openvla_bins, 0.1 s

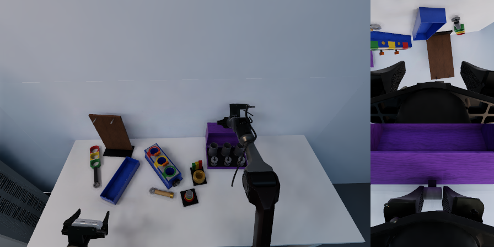R 227 -9 988, 0 -5 100, -100 0 0, 26. L -348 343 714, 1 -45 89, -99 -12 -5, 100. Camera 916, 0 -67 -74

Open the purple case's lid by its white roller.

128 126 131 128 128 128 50 128 128 128 128 128 128 255
